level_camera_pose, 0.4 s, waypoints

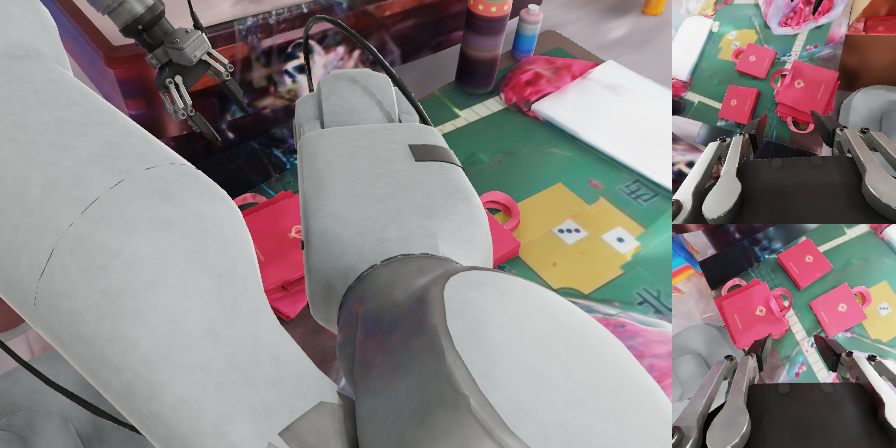R 18 576 556, 3 87 49, 100 -7 6, 62. L -150 566 723, 55 81 -19, -54 17 -83, 61. Camera 778, 0 73 68, 100 0 0
R505644389503587549600493506062 L462642431555581481446517417061

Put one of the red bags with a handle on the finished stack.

R498652387493595531594496534061 L466651429530593479424509436061
